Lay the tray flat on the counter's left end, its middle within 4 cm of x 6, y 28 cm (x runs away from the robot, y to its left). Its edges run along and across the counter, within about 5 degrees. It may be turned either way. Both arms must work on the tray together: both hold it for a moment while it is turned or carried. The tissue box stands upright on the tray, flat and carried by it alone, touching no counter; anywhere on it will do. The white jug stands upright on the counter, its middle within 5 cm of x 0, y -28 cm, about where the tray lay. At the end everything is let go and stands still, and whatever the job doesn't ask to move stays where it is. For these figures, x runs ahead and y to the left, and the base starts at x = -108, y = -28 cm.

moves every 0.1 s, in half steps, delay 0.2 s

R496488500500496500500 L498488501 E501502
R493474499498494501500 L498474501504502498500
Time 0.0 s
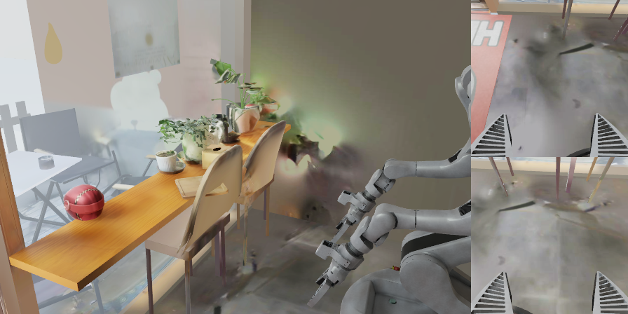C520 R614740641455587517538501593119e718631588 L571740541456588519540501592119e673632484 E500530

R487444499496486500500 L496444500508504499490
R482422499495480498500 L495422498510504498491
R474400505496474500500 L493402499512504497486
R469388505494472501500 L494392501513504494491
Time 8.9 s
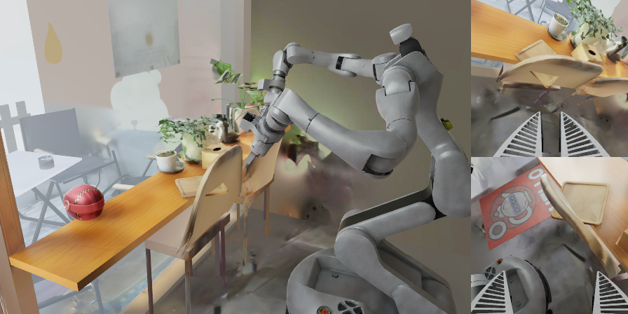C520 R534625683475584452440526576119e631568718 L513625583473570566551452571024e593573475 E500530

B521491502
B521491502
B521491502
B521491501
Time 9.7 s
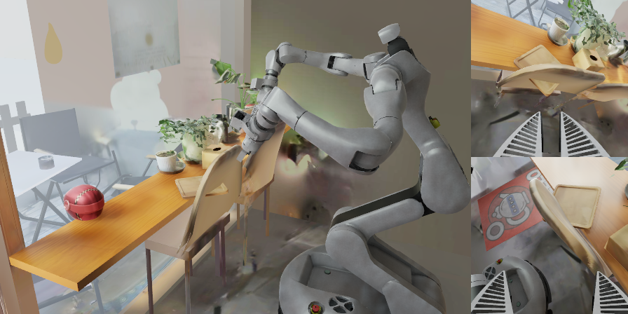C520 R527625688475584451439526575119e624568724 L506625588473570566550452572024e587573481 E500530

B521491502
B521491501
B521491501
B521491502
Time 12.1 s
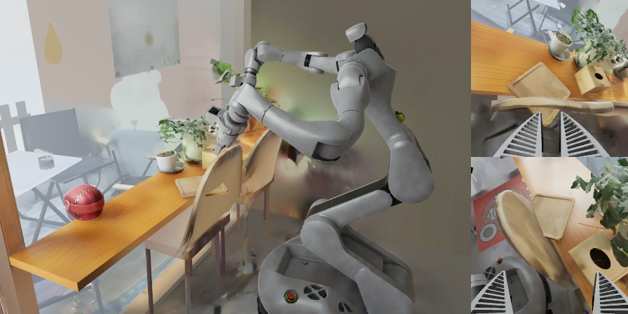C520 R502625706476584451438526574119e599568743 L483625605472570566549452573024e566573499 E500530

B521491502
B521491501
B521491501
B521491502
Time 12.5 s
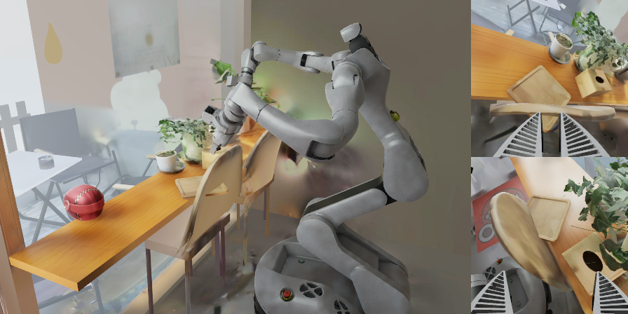C520 R498625708476584451438526574119e594568746 L480625608471570565549452573024e563573502 E500530

B521491502
B521491502
B521491502
B516493501
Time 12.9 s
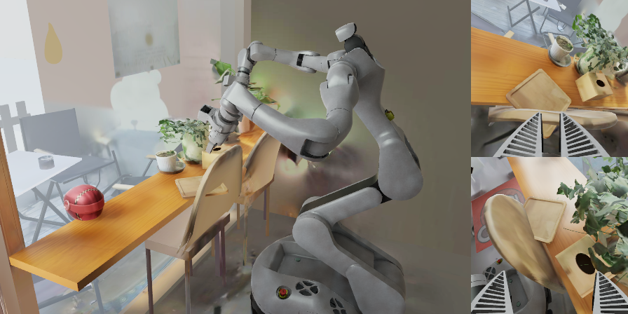C520 R494625711476584451438526574119e590568749 L476625610471570565548452573024e560573505 E500530

B511494501
B507496501
B504497500
hold
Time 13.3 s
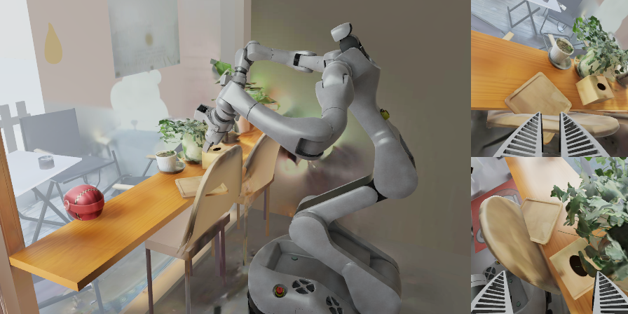C520 R491625713476584451437526574119e587568751 L473625613471570565548452573024e557573507 E500530

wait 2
R496502499e500500500
R485514495501494504500e493502498
R473528488503486508500e485502495
R462542482504478511500e478502491
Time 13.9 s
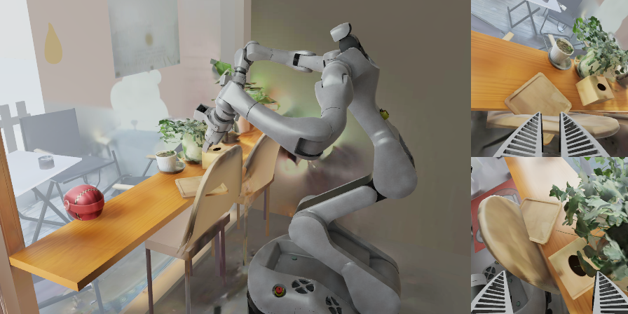C520 R490626714477584451437525573119e586568752 L472625613471570565548452573024e556573508 E500530

R453548480507472513500e470498487
R451552481509468514500e465496485
R454552482512466517500e465492485
R459554487512466517500e469492485
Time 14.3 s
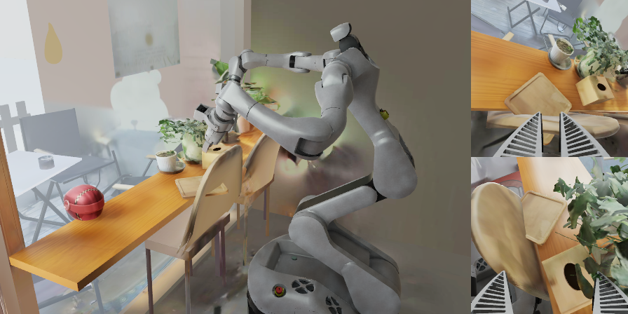C520 R484637711480584450425519563119e582569750 L472625613471570565548452573024e556573508 E500530

R466548493512466515500e470488487
R474540498511468513500e472488487
R479530501511472513500e478488491
R484522503510478509500e485490493
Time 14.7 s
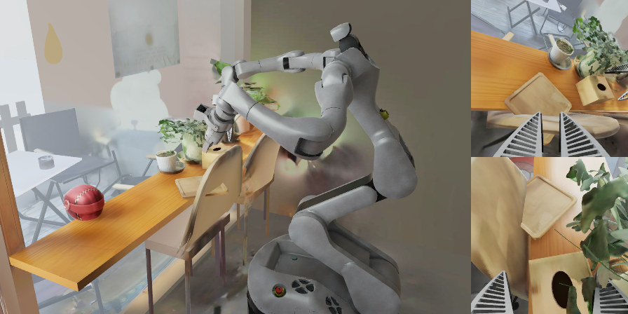C520 R479649709484587453411507544119e577567747 L472625613471570565548452573024e556573508 E500530

R489510504506488506500e490492495
R492502501501496504500e495496498
hold
hold
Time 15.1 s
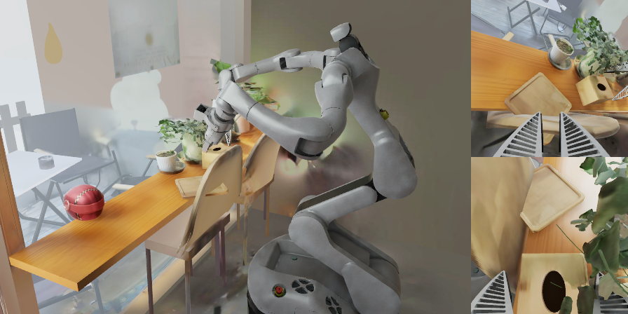C520 R477653709485588456406500533119e574566746 L472625613471570565548452573024e556573508 E500530

hold
hold
R497502503
R496504506
R499518503
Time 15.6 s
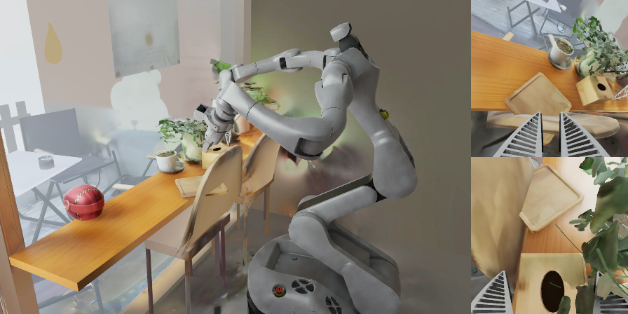C520 R477653710484588456406500533119e574566746 L472625613471570565548452573024e556573508 E500530

R504530499
R504524499
R504524501
R503530501e495500498
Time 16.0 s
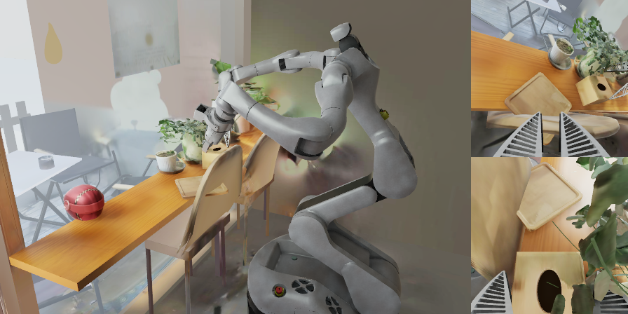C520 R475656710484588455406499533119e573567745 L472625613471570565548452573024e556573508 E500530

R504530501e495498498
R495514498
R497514497
R502516499
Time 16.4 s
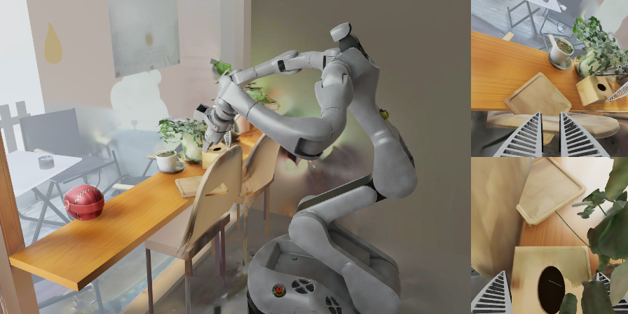C520 R476661710484588456406500533119e573568745 L472625613471570565548452573024e556573508 E500530

R504512499
R502508499
R503506501
R504506501
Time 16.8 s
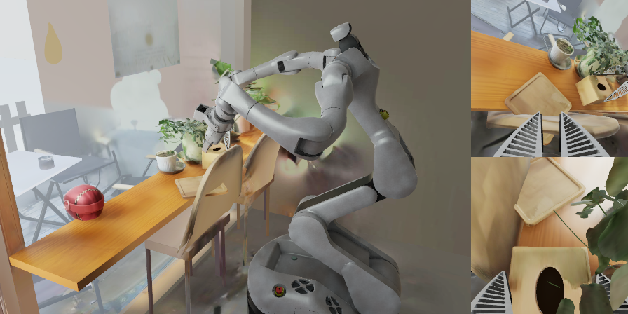C520 R476662710484588455406499533119e572568745 L472625613471570565548452573024e556573508 E500530

R504506501
R504506501
R502504499
R502502499502500499460
R502502499502500499460
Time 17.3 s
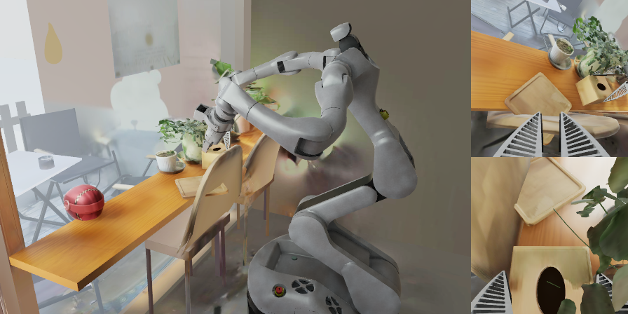C520 R476663710484588455406500533119e572568744 L472625613471570565548452573024e556573508 E500530

R503502501502500499460
R501500504500500500460
R501500504500500500460
R501494504
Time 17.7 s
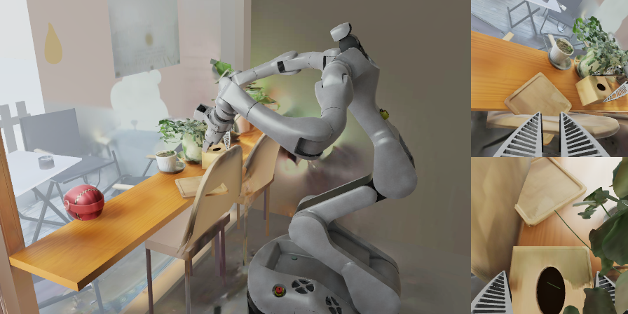C520 R476663710484588455405499533119e572568745 L472624613471570565548452573024e557573508 E500530

R501488502
R501474502
R498462501
R496458501
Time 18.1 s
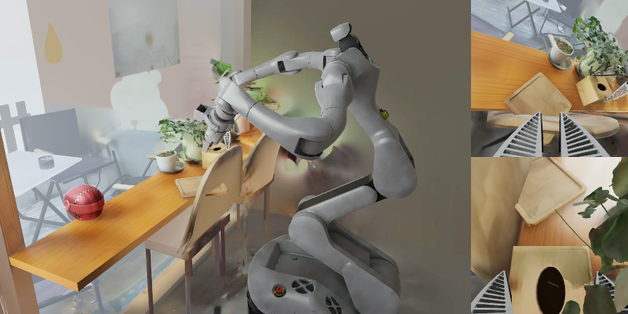C520 R476662710484588456405499533119e573568745 L472624613471570565548452573024e557573508 E500530

R498458501
R497464499e499470504
R496472499e496474501
R489478500
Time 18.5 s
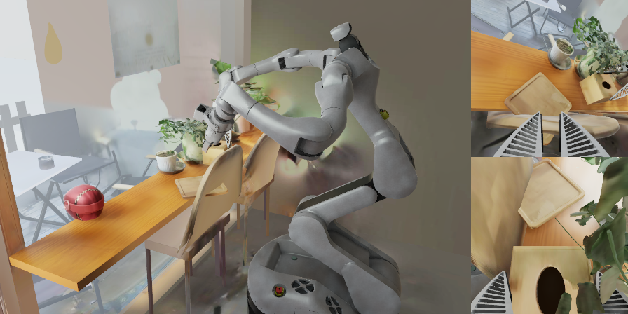C520 R477656711485588456406500533119e573565746 L472624613471570565548452573024e557573508 E500530

R490484495
R494492496
R494492496
R494492496
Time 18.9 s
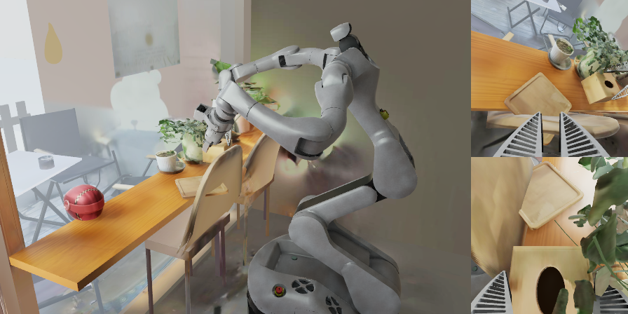C520 R477654711485589456406500533119e573562746 L472624613471570565548452573024e557573508 E500530

R496494495
R497496497
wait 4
B502503498
B503508495
B504513492
B505517491
B505520490
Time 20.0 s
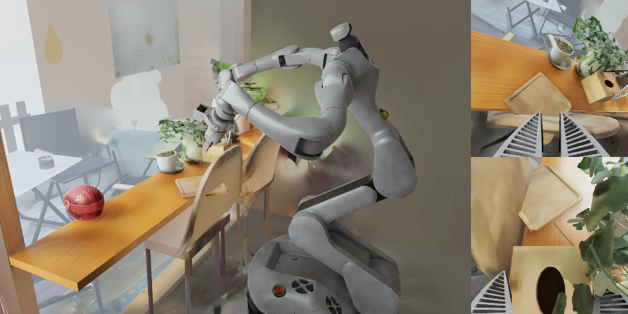C520 R476653710484588456406500533119e573562746 L472624613471570565548452573024e556573507 E500530

B505521490
B505522490
B505522490
B505522490
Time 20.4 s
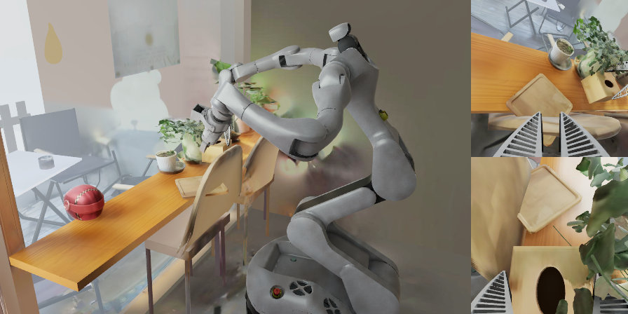C520 R476653709483588456406500535119e573562743 L470624612472570566550452572024e552573505 E500530

B505522490
B505522490
B505522490
B506522490
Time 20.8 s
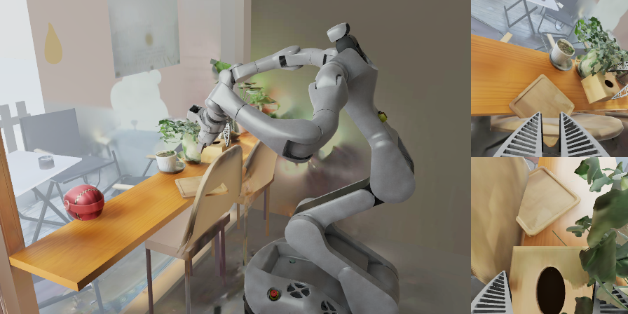C520 R475653707482588456407500537119e573562739 L467624610474570566551452571024e547573501 E500530

B506522490
B506522490
B505522491
B505522490
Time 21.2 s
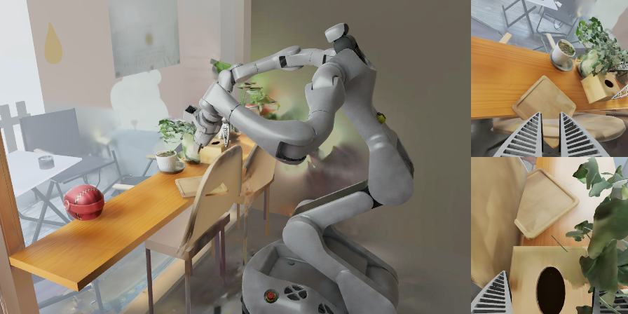C520 R474653705482588457408500538119e573562735 L465624608475570567553452570024e542573498 E500530

B505522490
B505522490
B505522490
B505522490
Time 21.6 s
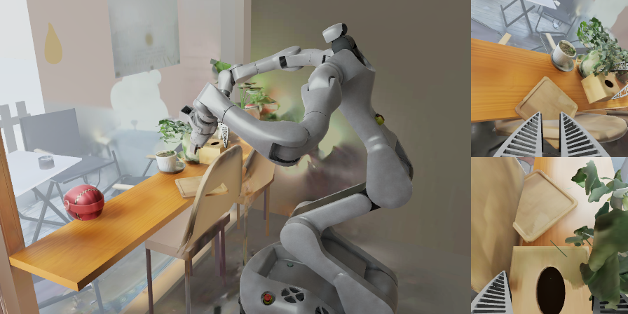C520 R473653703481588457408500540119e573562732 L462624607476570567554452569024e537573495 E500530

B505522490
B505522490
B505522490
B505522490
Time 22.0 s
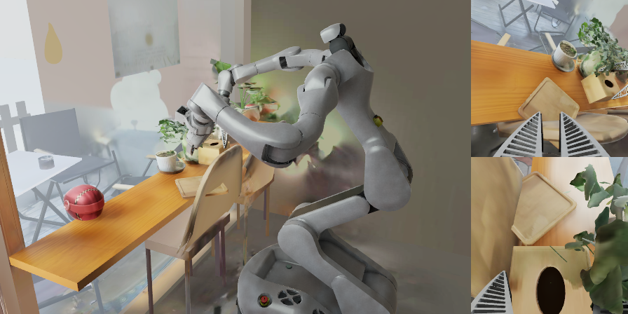C520 R473653702480588457409500542119e573562728 L460624605477570568555452568024e533573492 E500530

B505522490
B505522490
B505522490
B505522490
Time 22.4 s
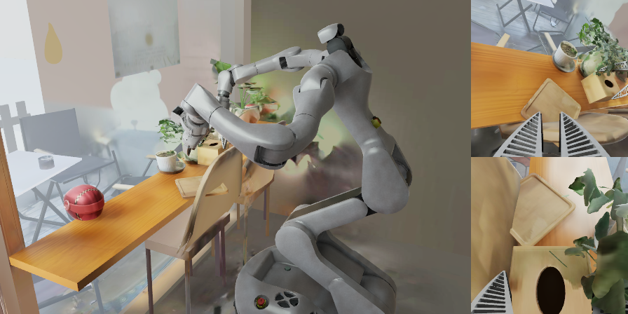C520 R472653700479588458410500544119e572562724 L457624604479570568557452567024e528573489 E500530

B505522490
B505522490
B505522490
B505522490
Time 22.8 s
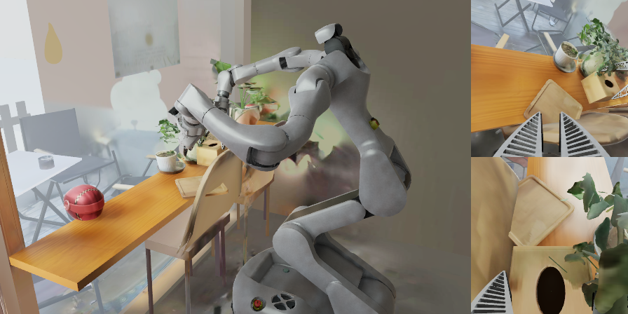C520 R471653698478588458411500546118e572562720 L454624602480570569558452566024e522573486 E500530

B505522490
B505522490
B505522490
B505522490
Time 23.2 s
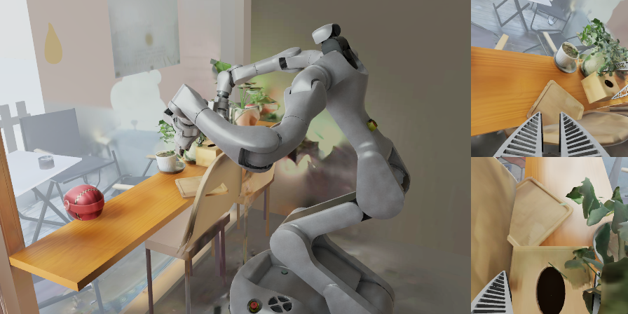C520 R470653697477588459412500547118e572562717 L451624601481570569559452565024e518573484 E500530

B505522490
B505522490
B505522490
B505522490
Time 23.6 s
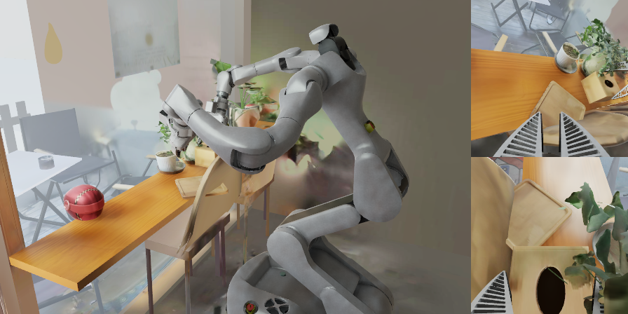C520 R469653695477588459413500549118e571562713 L448624600483570569560452563024e513573481 E500530

B505522490
B505522490
B505522490
B505522490
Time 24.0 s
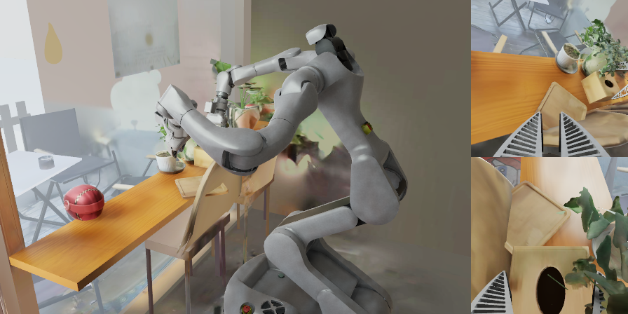C520 R468653693476588460414500551118e570562709 L445624598484570570562452562024e507573479 E500530

B505522490
B505523491
B505523491
B505523490
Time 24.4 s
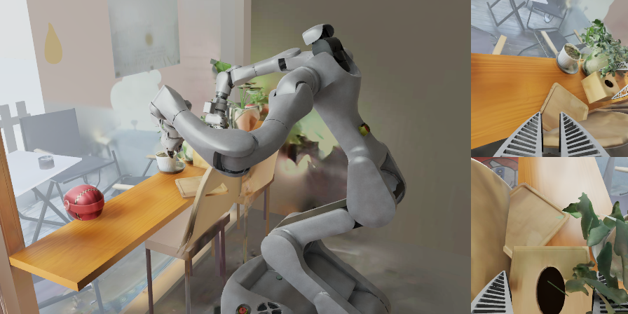C520 R467653692475588460415500552118e570562706 L442624597486570570563452561024e502573476 E500530

B505523490
B505522490
B505522490
B505522490
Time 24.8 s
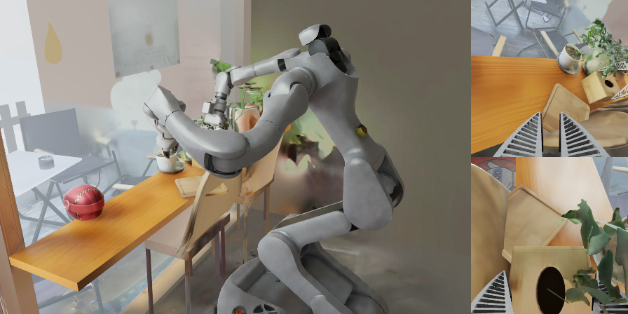C520 R466653690474588461416500554118e569562702 L439624596487570570564452560024e496573474 E500530

B505522490
B505522490
B505522490
B504517493
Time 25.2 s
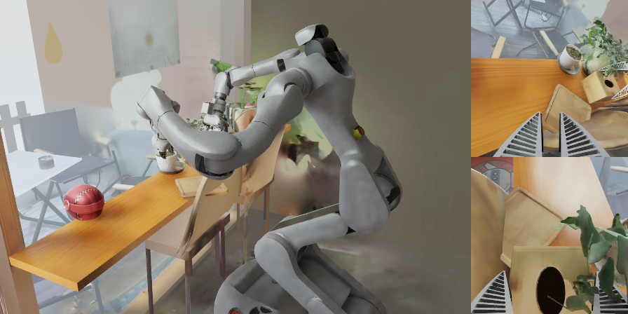C520 R465653688473588461417500556118e568562698 L436624595489570571565452558024e491573472 E500530

B503513496
B502508498
B502505499
hold
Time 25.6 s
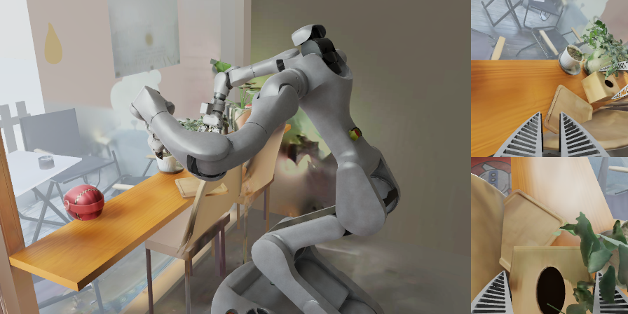C520 R463653687473588461418500557118e567562696 L434624594489570571566452557024e487573470 E500530

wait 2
L498502501e497502502
L493508507502500496500e495506506
L489516515504500495500e489514512
L483520524507500495500e485522518
L484526536508500494500e480528524
